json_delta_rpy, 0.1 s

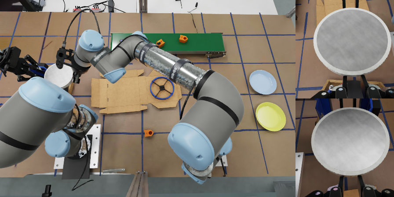R 326 321 272, 2 53 -85, 100 -5 0, 24. L 334 487 273, -2 -54 -84, -100 4 0, 25. Camera -30 -29 987, 31 -1 -95, -1 -100 1

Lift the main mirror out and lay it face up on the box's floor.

{"right": {"position": {"x": 0.2, "y": -3.0, "z": -1.9}, "grip": 0.27}, "left": {"position": {"x": 0.1, "y": -3.1, "z": -2.1}, "rotation": {"roll": 0.1, "pitch": 0.3, "yaw": 0.4}, "grip": 0.27}}
